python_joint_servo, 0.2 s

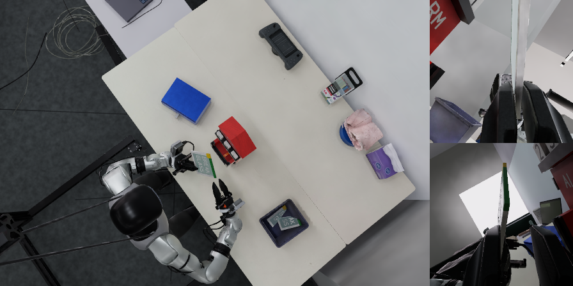R joints -28 -60 37 -2 95 -3 59, 266 -67 207, 24 89 38, 88 -3 -48, 20. L joints -5 21 -22 -7 -72 -6 -53, 239 27 182, 43 -64 64, -84 -2 54, 5. Camera 229 -99 1504, 9 12 -99, 80 -60 0
right.servo_j([-0.492, -1.050, 0.642, -0.041, 1.665, -0.059, 1.033])
right.gripper.move(0.020)
left.servo_j([-0.088, 0.368, -0.383, -0.114, -1.260, -0.096, -0.933])
left.gripper.move(0.005)

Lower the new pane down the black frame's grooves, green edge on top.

right.servo_j([-0.465, -1.014, 0.614, -0.097, 1.706, -0.031, 0.982])
right.gripper.move(0.019)
left.servo_j([-0.088, 0.367, -0.383, -0.114, -1.260, -0.095, -0.933])
left.gripper.move(0.000)
